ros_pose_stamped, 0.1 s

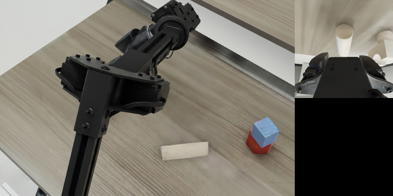R 349 261 61, -34 62 -71, -88 -47 1, 52. Camera -9 -154 595, 47 45 -76, 69 -72 0
pose: {position: {x: 0.3495, y: 0.2613, z: 0.0614}, orientation: {x: -0.792, y: 0.476, z: 0.330, w: 0.194}}
gripper: {position: 0.0520}

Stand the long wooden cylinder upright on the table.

pose: {position: {x: 0.3499, y: 0.2625, z: 0.0572}, orientation: {x: -0.793, y: 0.475, z: 0.327, w: 0.195}}
